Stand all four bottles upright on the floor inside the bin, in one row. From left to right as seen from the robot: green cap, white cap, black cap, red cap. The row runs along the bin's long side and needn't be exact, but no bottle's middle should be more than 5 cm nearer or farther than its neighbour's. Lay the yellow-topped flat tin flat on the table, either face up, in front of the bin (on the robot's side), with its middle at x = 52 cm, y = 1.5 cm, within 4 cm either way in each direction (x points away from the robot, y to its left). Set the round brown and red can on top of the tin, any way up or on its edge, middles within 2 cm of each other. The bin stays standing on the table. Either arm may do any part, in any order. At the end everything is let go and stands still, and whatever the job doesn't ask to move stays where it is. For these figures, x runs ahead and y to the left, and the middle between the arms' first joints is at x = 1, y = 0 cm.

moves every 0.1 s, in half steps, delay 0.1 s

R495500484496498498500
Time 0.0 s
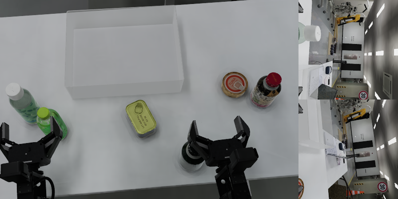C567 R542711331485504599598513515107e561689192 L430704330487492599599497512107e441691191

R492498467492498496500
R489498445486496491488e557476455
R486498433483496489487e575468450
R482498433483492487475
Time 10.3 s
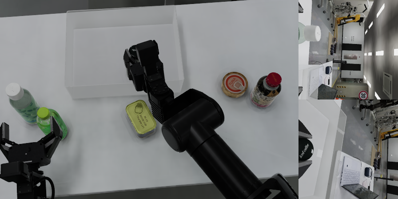C567 R493716378469538587594500534038e557675259 L430704330487492599599497512107e441691191

R494506500e505490510
R502500502
R504496504
hold
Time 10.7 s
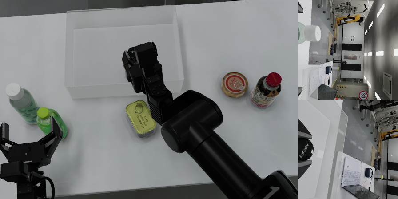C567 R492717378468538587594501534038e558674260 L430704330487492599599497512107e441691191

hold
R500502502502500498514
R500506502
R500506498498500500515
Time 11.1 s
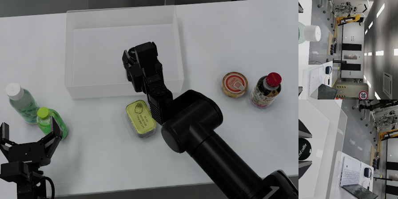C567 R492717378468537587594500534044e558674260 L430704330487492599599497512107e441691191

R498508496498500500507
R501492490
R505482482e536494502
R512478463494498498500e556494497
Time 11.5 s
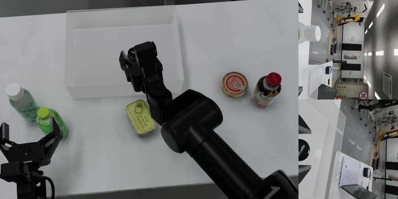C567 R492715377468537587594501534054e559674260 L430704330487492599599497512107e441691191

R519474451490496491500
R517490441481496489510
R516512435473496486510
R513522439471496486514
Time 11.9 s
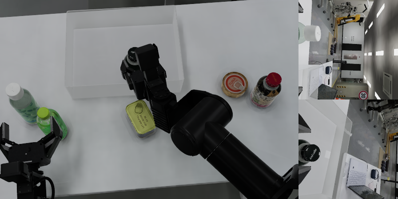C567 R494712367469548582593500536060e569673260 L430704330487492599599497512107e441691191

R511526443469494486510
R509528446467494484513
R509524452469496484509
R505522454471496486511
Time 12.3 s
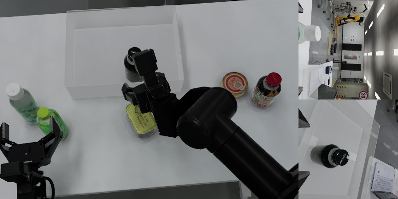C567 R497718354472569567592499539076e571671261 L430704330487492599599497512107e441691191

R505526454473496488508
R504524460475496489505
R502524462477496489500
R500520466480496491500
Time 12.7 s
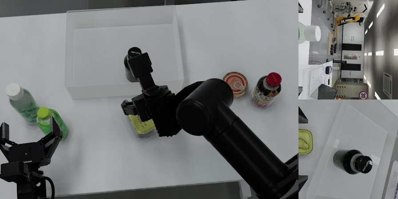C567 R498723345477583551591499542085e568669264 L430704330487492599599497512107e441691191

R502520468482496493500
R501512480488498495500
R501510484492500496500
R501512480490498495500e503488510
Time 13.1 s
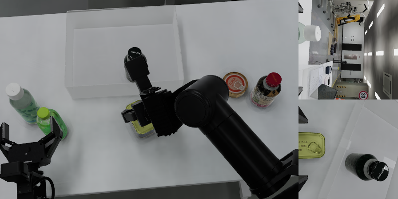C567 R498725340480589542590499544085e565668266 L430704330487492599599497512107e441691191

R501514482490498497500e507486512
R512512493496500494500
R509512488494500496500
R505512482492498496500
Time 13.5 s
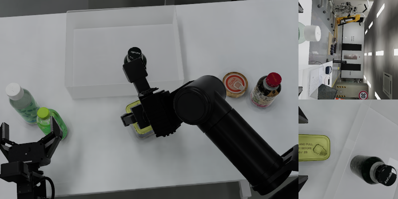C567 R498727337482591537590500544085e565667267 L430704330487492599599497512107e441691191

R503510484494498496500
R501508486494498498500e508490508
R501508490e510490509
R510506501
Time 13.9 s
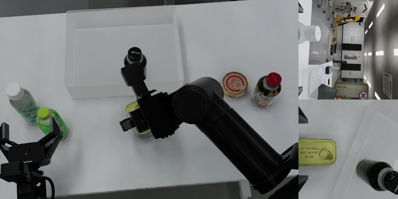C567 R497728334482593533589501545085e565666268 L430704330487492599599497512107e441691191

R506504498
R504506496
R504506498
R504506496
R504504496
R504504496
R502504496
R502504496
R502504496
R502504496
R502504496
R502504498
R502504498
R502504498
hold
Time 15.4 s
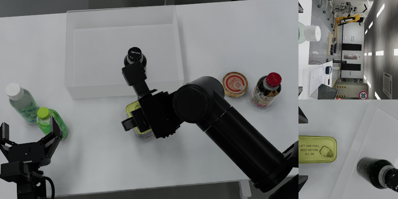C567 R498728335483593533589500545085e566665268 L430704330487492599599497512107e441691191

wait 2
R498520504
R495536510
R489548515
R485554519502502500500
R485550515
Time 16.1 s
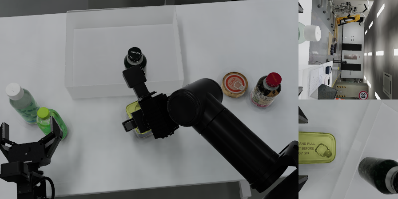C567 R498737337483593533589500545085e563665269 L430704330487492599599497512107e441691191

R485542511
R489528511
R489520509
R492510508500500500460
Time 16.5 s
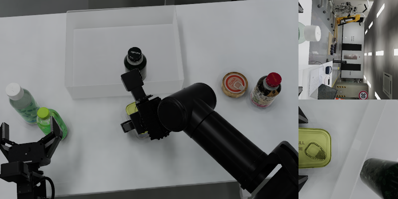C567 R497746339484593534590500544085e559665269 L430704330487492599599497512107e441691191

R494500504500500500460e498490508
R496496504500500502469
R502496504502500500483
R502496506502500500483
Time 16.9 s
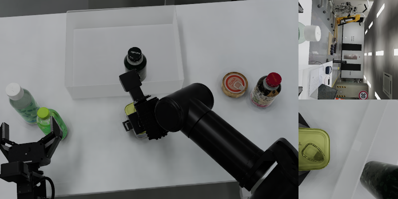C567 R496747339483593533590500544061e558664270 L430704330487492599599497512107e441691191

R498496504500500500483
R498484502
R498472502
R496444506
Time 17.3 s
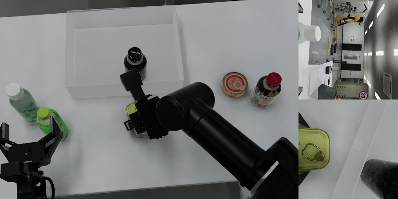C567 R496746339484593532590500544061e559664270 L430704330487492599599497512107e441691191

R498420508
R495442512
R495476510
R498494504
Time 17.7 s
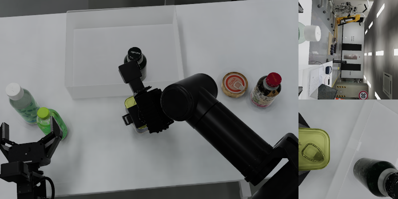C567 R496736339484593533590500544061e561662271 L430704330487492599599497512107e441691191

R498494504
R498494502
R498494502
R496494504
R496496504
R496496502
R496494502
R496494502
R496494502
R496494502
R496494502
R498496502
hold
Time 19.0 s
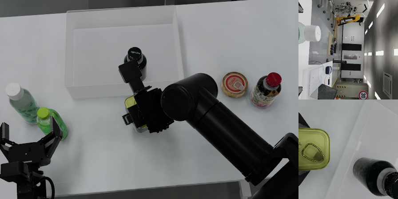C567 R496735340484593533590500544061e561663271 L430704330487492599599497512107e441691191

hold
R484508499500504500490
R470516496500508500490
R463522490500508500490
R466524490500508500490
R478518493
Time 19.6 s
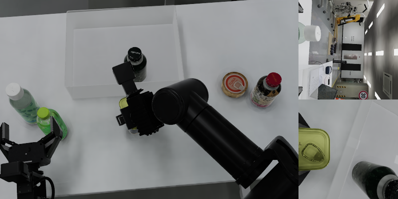C567 R491738339486593535592499539061e557664271 L430704330487492599599497512107e441691191

R482516493498504500490
R486518495500504500490e492496504
R486518495500504500490e494494504
R498514502
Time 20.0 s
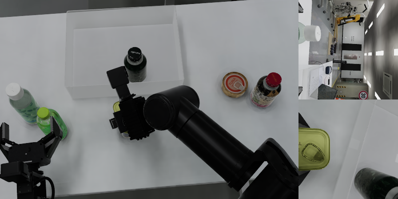C567 R487741338486593535593500536061e553665270 L430704330487492599599497512107e441691191

R498512504
R492512500
R494514500
R498514500
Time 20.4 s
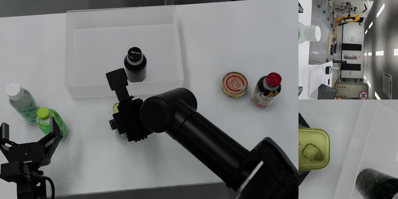C567 R487744338487593535593500536061e552664270 L430704330487492599599497512107e441691191

R498510498
R498504498
Re502494504
hold
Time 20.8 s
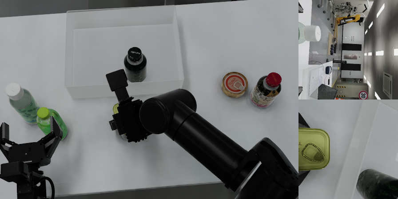C567 R486745338487593535593500536061e552664270 L430704330487492599599497512107e441691191

R506500504
R506500506
R502500504
hold
